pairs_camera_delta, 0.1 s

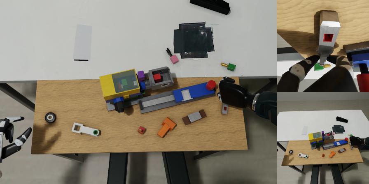R 322 -7 1052, 7 -31 95, -99 -12 3, 11, tips 6 79 186, 23 114 184, 7 87 132, -14 98 127, -34 112 121. L -308 88 795, 83 -53 19, -45 -83 -33, 28, tips 11 101 183, 1 136 195, 15 94 146, 37 102 140, 57 114 131. Camera 1017, 0 -29 -96

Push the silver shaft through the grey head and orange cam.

R: position x=+0 y=-8 z=-23 rotation rx=+0.4 ry=-0.3 rz=+0.1 grip=-11 thumb thumb_x=+0 thumb_y=+0 thumb_z=+0 index index_x=+0 index_y=+0 index_z=+0 ring ring_x=+0 ring_y=+0 ring_z=+0 | L: position x=+30 y=-11 z=-15 rotation rx=+5.2 ry=-3.4 rz=+2.4 grip=+9 thumb thumb_x=+0 thumb_y=-1 thumb_z=+1 index index_x=+0 index_y=+1 index_z=+0
